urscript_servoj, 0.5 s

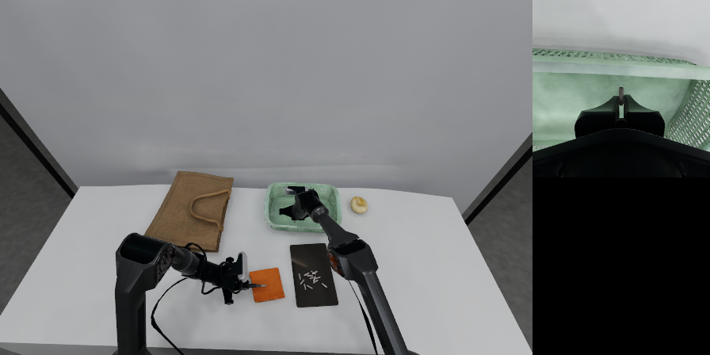R joints 16 158 -135 1 50 17, 560 -86 44, 32 12 -94, -8 99 11, 4. L joints -16 123 -43 85 -33 -20, 280 90 48, 10 -62 -78, 99 10 4, 12. Camera -89 -12 989, 67 4 -74, 4 -100 -2
servoj([0.2870, 2.7612, -2.3508, 0.0172, 0.8699, 0.2983]) # right
rq_move(245) # right
servoj([-0.2837, 2.1451, -0.7459, 1.4870, -0.5802, -0.3505]) # left
rq_move(223) # left

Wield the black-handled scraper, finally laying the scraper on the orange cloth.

servoj([0.2778, 2.7508, -2.3545, 0.0185, 0.8598, 0.2876]) # right
rq_move(255) # right
rq_move(255) # left
